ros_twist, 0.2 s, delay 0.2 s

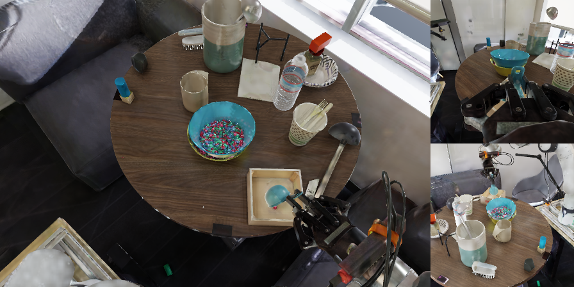R 508 -270 150, 22 94 -26, 97 -23 0, 21. Camera 274 -234 733, 35 27 -90, 63 -78 1

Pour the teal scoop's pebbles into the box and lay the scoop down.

twist: {linear: {x: -0.004, y: -0.013, z: -0.009}, angular: {x: 0.14, y: -0.03, z: 0.01}}
gripper: {position: 0.000}
